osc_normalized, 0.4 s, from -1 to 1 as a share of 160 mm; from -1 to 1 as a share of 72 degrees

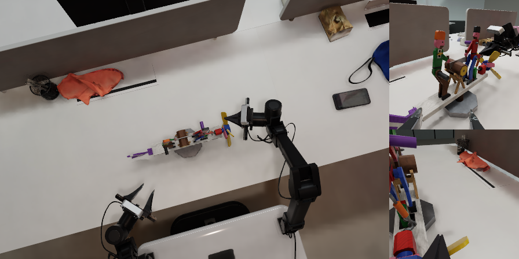R 480 -165 137, 33 93 -18, 94 -33 0, 0. L 285 204 209, 69 -72 -3, -72 -69 1, 43. Camera 277 27 1353, 16 -4 -99, -26 -97 0

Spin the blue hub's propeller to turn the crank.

[0.068, 0.002, -0.115, 0.000, -0.004, 0.001, 0.99, 0.000, 0.000, 0.000, 0.000, 0.000, 0.000, 0.00]
